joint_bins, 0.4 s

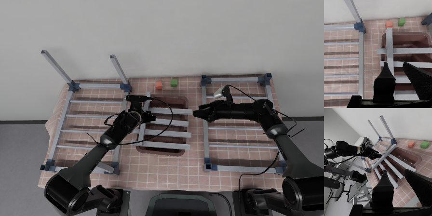R joints 5 86 -58 73 63 -63, 308 -81 257, 22 88 -42, 65 -45 -61, 49. L joints -28 85 -62 17 45 -32, 335 157 175, 49 -6 -87, -13 -99 -1, 45. Camera 5 -2 941, 42 9 -90, 0 -100 -9

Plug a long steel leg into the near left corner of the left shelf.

128 128 128 128 128 128 129 133 154 131 137 101 118 113
